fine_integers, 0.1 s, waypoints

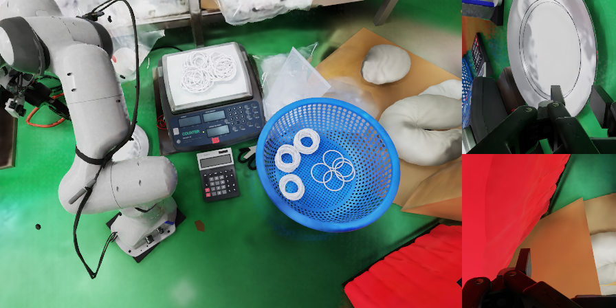R 348 -361 399, 48 -2 -88, -1 100 -3, 89. L 9 725 84, 22 -80 -56, -14 54 -83, 33. Camera 55 3 963, 26 27 -93, 71 -71 0
34823,-36119,39889,-247,26448,-355,8880,904,72490,8416,-3533,26432,-13980,3278

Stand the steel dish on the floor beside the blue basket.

34823,-36120,39893,-248,26448,-356,8880,258,72686,4266,-3535,26587,-13903,3355
